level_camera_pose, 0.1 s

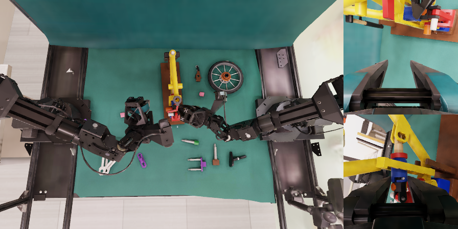R 31 638 175, -79 32 52, 48 85 21, 27. L -67 581 156, 27 65 71, 16 70 -70, 38. Camera 793, 2 97 22, 100 -2 0
R508659294421532552548585521027 L483645289527565571516570430038

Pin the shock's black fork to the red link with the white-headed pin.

R508659294421532552548585521000 L477644293521572566521563425038
